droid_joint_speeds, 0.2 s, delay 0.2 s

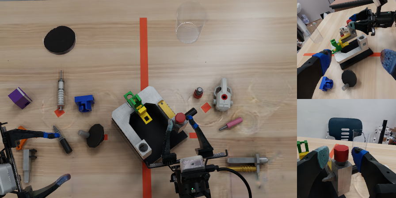R joints 1 13 -48 51 35 -25 63, 302 -78 122, 97 12 19, 11 -99 4, 34. L joints -20 -70 66 79 -9 -22 -63, 223 148 197, 27 -95 -16, -93 -21 -30, 69. Camera 129 -4 816, 30 -1 -95, -4 -100 0

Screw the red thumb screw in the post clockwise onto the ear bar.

[-0.06, 0.55, -0.19, 0.66, -0.23, 0.02, -0.68, 0.62, 0.00, 0.00, 0.00, 0.00, 0.00, 0.00, 0.00, 0.26]
